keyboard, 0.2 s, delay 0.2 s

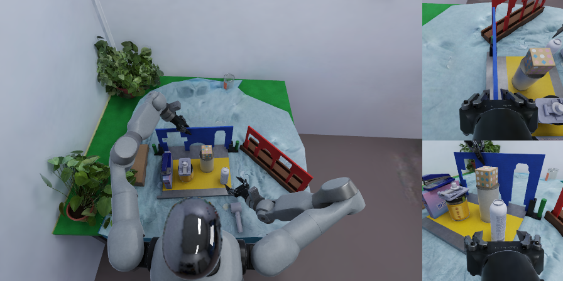R 117 1265 566, -47 50 73, 84 0 54, 77. L -111 1173 828, 51 86 3, 6 0 -100, 25. Camera 1397, 1 84 55, 100 -1 0

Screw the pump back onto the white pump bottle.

L> a3 r5 s1 z5
